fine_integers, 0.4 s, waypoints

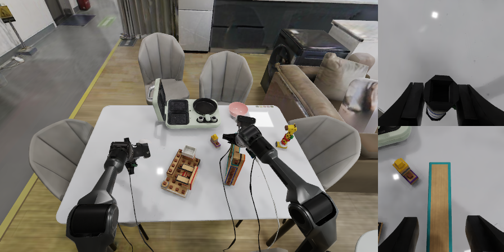R 435 -176 236, 55 -15 -82, -28 -96 -1, 43. L 409 310 151, 43 8 -90, -87 -23 -44, 27. Camera -74 79 875, 69 -4 -73, -3 -100 2
43473,-17567,23620,29045,-4162,9103,4293,40941,30970,15077,-21853,17008,-4298,2705

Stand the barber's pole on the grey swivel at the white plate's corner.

43462,-17544,23618,29059,-4169,9095,4342,37716,24139,17245,-26292,12803,-8418,1274
